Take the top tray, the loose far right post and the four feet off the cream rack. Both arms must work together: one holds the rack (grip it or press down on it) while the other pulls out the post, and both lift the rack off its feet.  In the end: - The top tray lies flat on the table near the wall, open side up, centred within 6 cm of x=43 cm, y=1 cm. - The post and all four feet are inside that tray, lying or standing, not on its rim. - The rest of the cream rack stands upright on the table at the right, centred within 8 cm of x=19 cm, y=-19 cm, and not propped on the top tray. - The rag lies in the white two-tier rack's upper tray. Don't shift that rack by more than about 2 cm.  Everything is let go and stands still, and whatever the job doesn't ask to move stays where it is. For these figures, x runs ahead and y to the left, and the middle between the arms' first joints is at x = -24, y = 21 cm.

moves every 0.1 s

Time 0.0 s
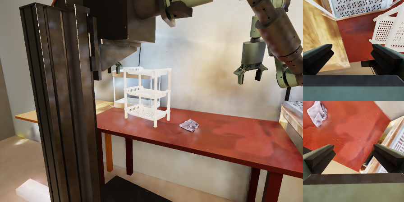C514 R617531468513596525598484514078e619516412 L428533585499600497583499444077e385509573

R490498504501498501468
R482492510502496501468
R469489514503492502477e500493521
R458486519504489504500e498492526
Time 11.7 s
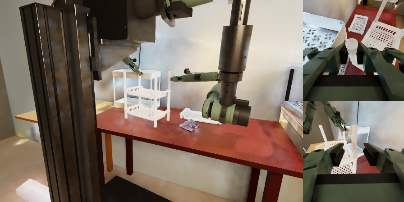C514 R534532532445515582583502556044e549541395 L479531583571570492488501401016e370521558

R498499502e512501497
hold
hold
hold
R496500510500500500490
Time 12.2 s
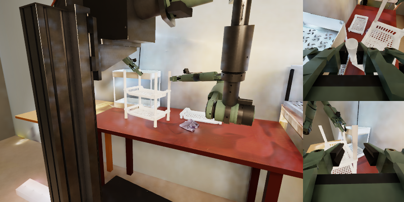C514 R533532534445515582583501556043e551541396 L479531583571570492488500401016e370521558

R491499519501500500490
R488499523501500500493
R486500524e508500514
R488500519e513500509
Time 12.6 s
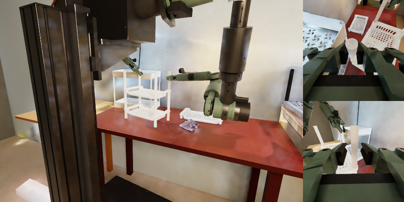C514 R528532543445514582583501556033e551541402 L479531583571570492488500401016e370521558

R493502513
R496501507500501500468
R499500502500501500468
R500500500500500500479e505501499
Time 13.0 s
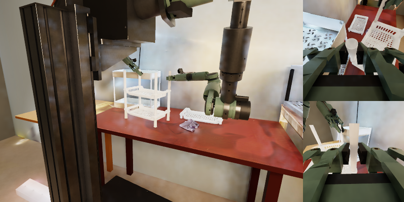C514 R527533545445514582583501555018e552541403 L479531583571570492488500401016e370521558

R500499500500500500484e505500499
R500500500500500500484
R500500500500500500484
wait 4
R500491500
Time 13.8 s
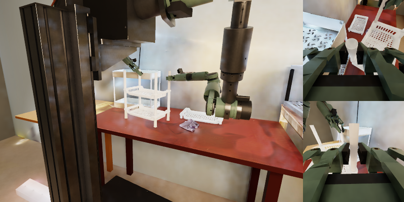C514 R527532545445514583584502555018e554541404 L479531583571570492488500401016e370521558

R500481500
R508482500497499494490
R516487500494498489490e540496519
R530506501489498481490e554492526
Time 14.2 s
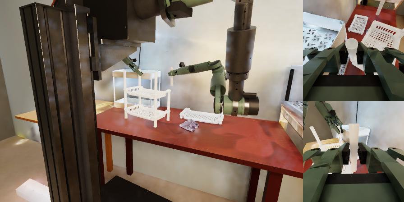C514 R532527545446526580583497556018e564539410 L479531583571570492488500401016e370521558

R540524501485497476490
R545529501485497474490
R543528501485497474490
R544529501484497473490
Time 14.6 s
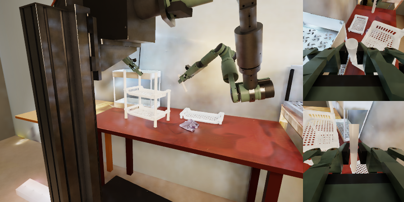C514 R549540545459562567575481563018e584532425 L479531583571570492488500401016e370521558

R544528502484497474490
R544527501484497475490
R544527501484497474490
R543528502484497474490
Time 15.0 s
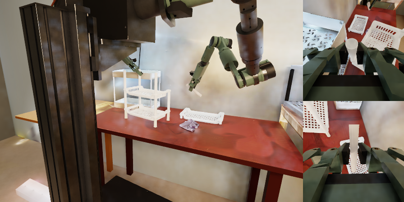C514 R568553545486587547562471573018e594520441 L479531583571570492488500401016e370521558

R544530501484497475490
R544535502484497475490
R543540503484497476490
R535546505488498481490
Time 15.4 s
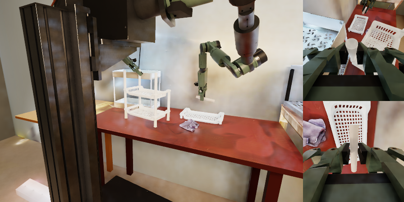C514 R587570545518595525548470582018e593511453 L479531583571570492488500401016e370521558

R529551507492499486490
R518554508495499493490
R510554509e480508501
R505543506e483508499
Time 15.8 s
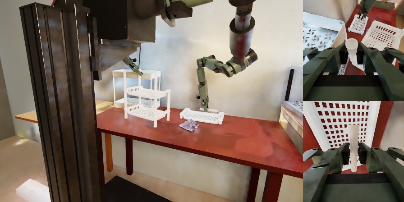C514 R595591549527594519544470584018e586511456 L479531583571570492488500401016e370521558

R501533503
R500524501
R500517500
R500508501
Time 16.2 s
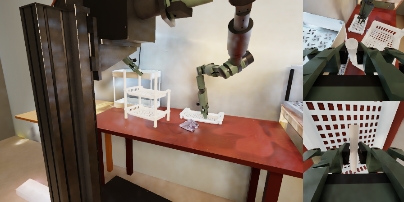C514 R595601549526595519545471584018e583513456 L479531583571570492488500401016e370521558

R500502500
hold
hold
R500500500500500500516
R500500500500500500516
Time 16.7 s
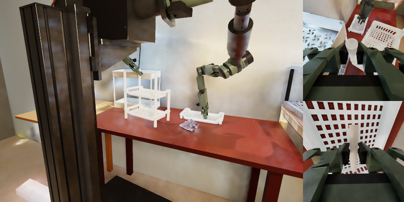C514 R595602549526595519545471584023e583513456 L479531583571570492488500401016e370521558

R500500500500500500514
R500500500500500500505
hold
hold
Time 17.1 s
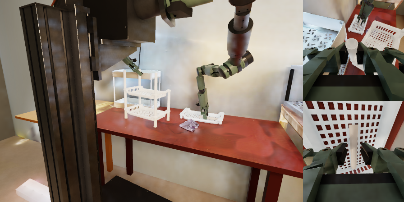C514 R595602549526595519545471584032e583513456 L479531583571570492488500401016e370521558

hold
R500490500
R500480500
R496466498501500501500
R494455496501500502500
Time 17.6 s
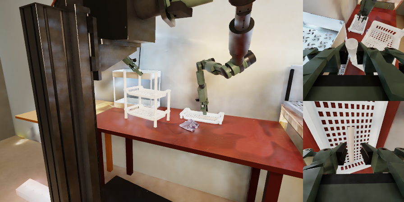C514 R593591549525595520544470585032e586513455 L479531583571570492488500401016e370521558

R484451489501500506517
R475451484502500509517
R468455478502499512512
R465459474502499513500e500510487
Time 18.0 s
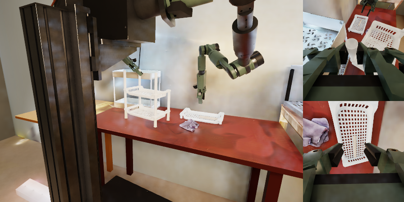C514 R581570542511597523548475584048e590513452 L479531583571570492488500401016e370521558

R464461475502500513500e495510490
R462461475502500514500
R462460475502499513500
R463460475502500513500
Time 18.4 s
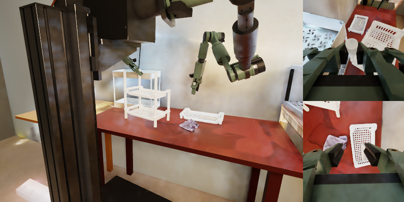C514 R566552531492596526552482583048e589516449 L479531583571570492488500401016e370521558

R462459475503500514500
R462459476503499513500
R462459475502499513500
R462460476502499514500
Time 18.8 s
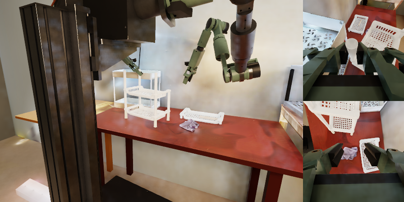C514 R549534521472591529555490583048e583518450 L479531583571570492488500401016e370521558

R461459475503499514500
R461460475503499513500
R455467478502499512500
R449474482502499511500
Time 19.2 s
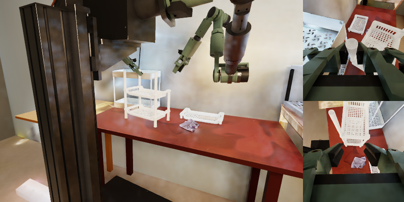C514 R531519511455583533556497583048e573518452 L479531583571570492488500401016e370521558

R447490490502499508500
R449503496501499505500e479509493
R462508500e492507493
R475509502
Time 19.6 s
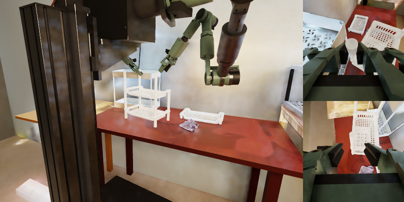C514 R513520509450580533554500584048e564521450 L479531583571570492488500401016e370521558

R488505501
R497501500
hold
hold
R496506503500501500487
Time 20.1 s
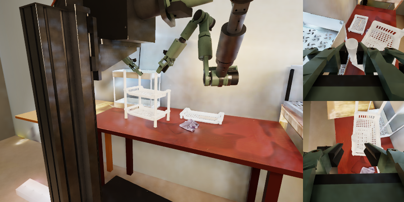C514 R510521509450580533555500584046e563522449 L479531583571570492488500401016e370521558

R492512506500501500487
R488518509499500500491
R485522512e507506491
R487518509e511505493
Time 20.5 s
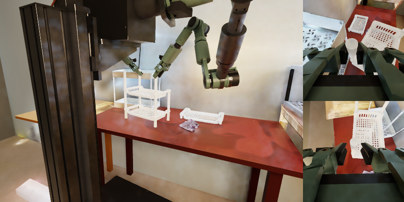C514 R505528513450580532555501584033e562524447 L479531583571570492488500401016e370521558

R492515506
R493512505
R494510504
R497505502500501500468e507501498
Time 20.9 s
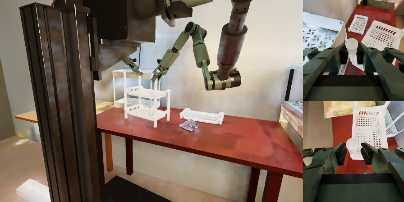C514 R502533515450580532555501583028e564526445 L479531582571570492488500401016e370521558

R499501500500501500468e508500500
R501500500500500500479
R500500500500500500484
R500500500500500500485
R500500500500499500485
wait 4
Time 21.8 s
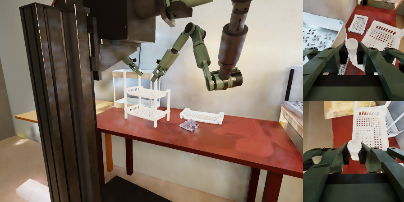C514 R502533515450580533556501583017e565526444 L479531582571570492488500401017e370521558

R506500496 L506500496
R511500491 L511500492
R497500503 L496500503
R480500516 L480499515
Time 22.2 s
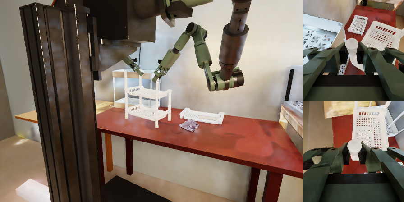C514 R502533516450580532555501583017e566526444 L480531583571570492488500401016e371521558

R496499502e509497504 L496499503
R518498485e524503492 L518499486
R505499497 L504499497
R482500514 L482499515
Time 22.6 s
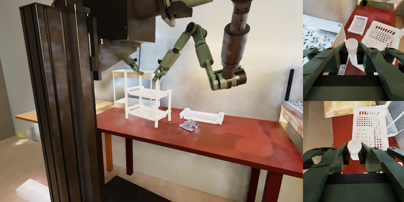C514 R502533516450580532555501584017e569525445 L480530583571570492488500401016e371521559

R496499503 L496499503
R518498486 L518499486
R504499497e511499500 L504499497
R482499514e498493511 L482499514
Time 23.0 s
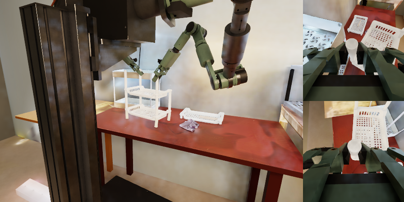C514 R502533516450580532555501584017e570524445 L479530582571570492488500401017e371521559

R496499502 L496499503
R518499485 L518499486
R510499493 L510499493
R492499506 L493499505
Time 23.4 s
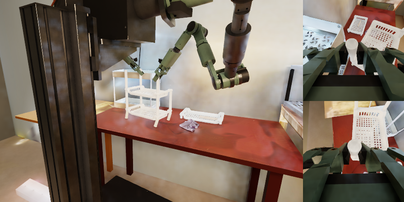C514 R504532514450580532555501584017e572524446 L481530581571570492488500401017e371520559

R492498505 L492498506
R498498502e506497503 L498498502
R500493501e507495506 L500493500
R500488500 L500488500
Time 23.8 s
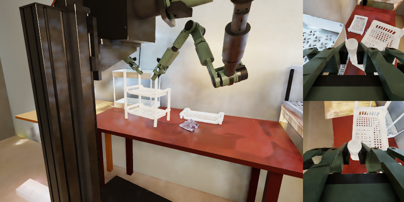C514 R502530515450580532555501584017e572522448 L479528582570571492488500401017e370519560

R500485500 L500485501
R500483500 L500483501
R500484500 L500484500
R500486500 L500486500
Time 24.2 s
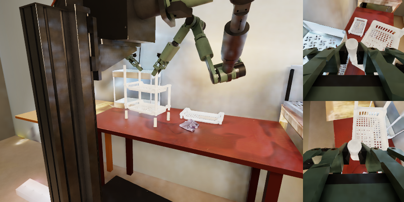C514 R502524515450580532555501584017e571519453 L479522582570570492488500401017e372517564

R500492500 L500491501e507498504
R499498500 L500497500e505501500
hold
Re505499500
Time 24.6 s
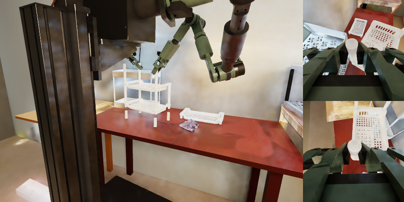C514 R502522515450580532555501584017e571518454 L479520582570570492488500401017e373516565

Re505499500
hold
hold
hold
R508500495 L508500496
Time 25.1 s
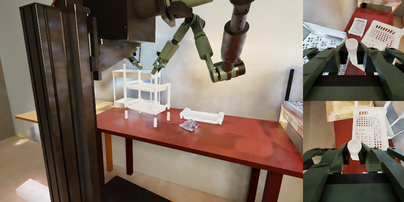C514 R502522515450580532555501583017e573518454 L480520582570571492488500401017e374516565

R516500491 L515500491
R525500486 L524500485
R532500481 L530500481
R539500477500499500490 L536500476501499500490
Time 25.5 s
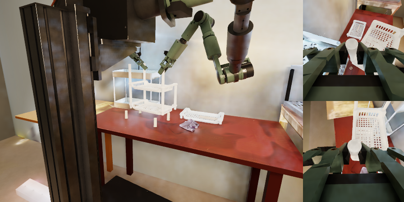C514 R514521509450580532555501584017e580519449 L491520575571570492489500401017e383517564

R544501475 L541500473
R545501474 L544500471
R546500473500499500490 L544499471500500500490
R547500472 L544499471
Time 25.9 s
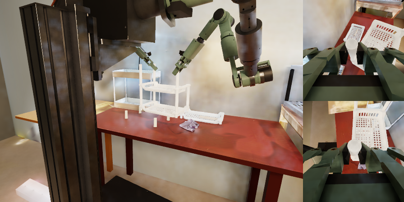C514 R533521497449580532554501584017e593521439 L509520564571571494491500400016e399518560

R546501473 L544499470501500500490
R547501473500499500490 L544499471
R546501472 L543499471501500500490
R547501472500499500490 L544499471501499499490
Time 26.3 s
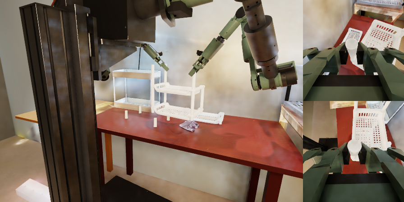C514 R553521486448580531552501585017e606522425 L527520552571571495493500400016e416517555

R547500472 L545499471
R546500473500499500490 L544499471
R546501473 L543498470500500500490
R547500472500499500490 L544499470e531482496
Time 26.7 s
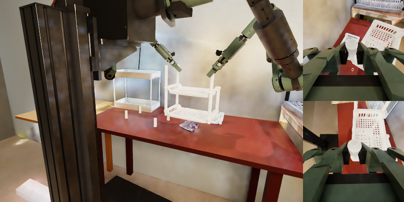C514 R572521474448580530551501586017e616520409 L546520539571570496494500400016e431514548

R546500472 L544499471500499500490e528478500
R545501472500499499490 L543499472
R545501472 L543497472
R546500472500499500490 L543498471e531474494
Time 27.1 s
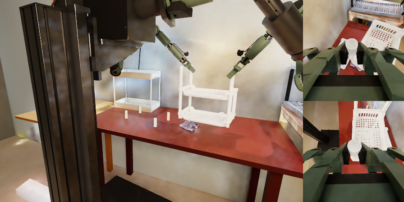C514 R592521462447580530550500587017e624515393 L565520527571570497495500400016e444505544

R546500473500498500490 L543499470500499500490e530470496
R545500472 L543499472
R546500473 L544498471
R545502473 L542501471500499500490e530468484
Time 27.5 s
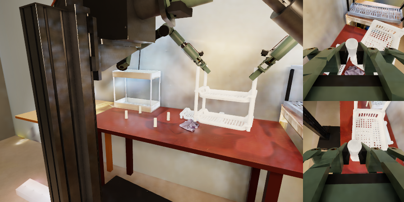C514 R612522450447579529548500588017e629509380 L584520515571570498497500400016e457494538

R542505474499499500490 L540504472e528463489
R533515480 L531513480
R524524486 L523522485
R511529493 L511529492e505489500
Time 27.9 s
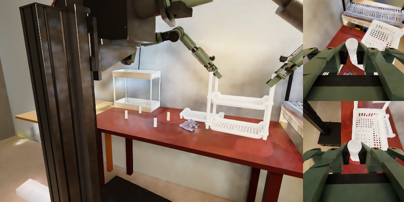C514 R625529442447580528547501588017e630506371 L595528507571570498498499400017e464484535

R503532498e490507487 L503530498e499499503
R500526500 L500526501
R499520499 L499520500
R500515500 L499515500
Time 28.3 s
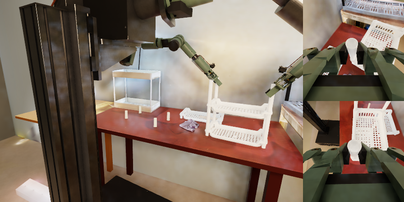C514 R625539443447580528547500588017e626509368 L596537507571570498498500400017e463485535

R500511500 L500512500e501493505
R500505500 L500506499e502490506
hold
hold
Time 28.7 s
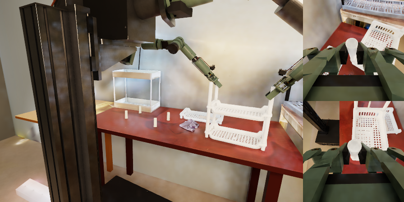C514 R625541442447580528548501588017e626509367 L596539507571570498497500400016e464483536

hold
R500500500500499500531 L500501500500499500531
R500500500500499500531 L500501500500499500531
R500500500500500500527 L499501500500500500527
R500500500500500500509 L500500500500500500509
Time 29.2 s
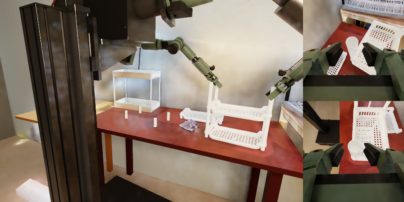C514 R625541442446580528548502588046e626509367 L596540507571570498498500400045e463484536

hold
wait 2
R504494498 L492492500
R508489496 L485485501
R513481494 L470480505
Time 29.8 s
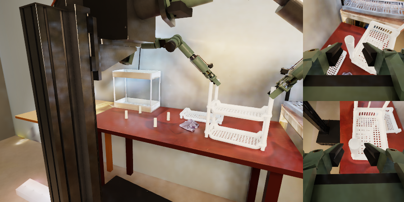C514 R627539441446580528548502588046e627507367 L591535506571570498497500400045e461484541

R516475491 L457478508501499500500e479495540
R518473491 L451501516501496500500e470508539
R518474491 L450522522501495499500
R514479493 L448533522500495500500
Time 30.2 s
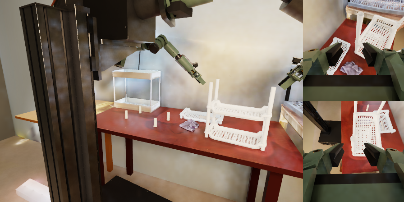C514 R634528437446580528548502588046e633500367 L570537513572570503503501400045e447490555

R510484495 L448535523500495500500
R505492497 L449536523500494500500
R502498499 L450535522500494500500
L449536522501495499500
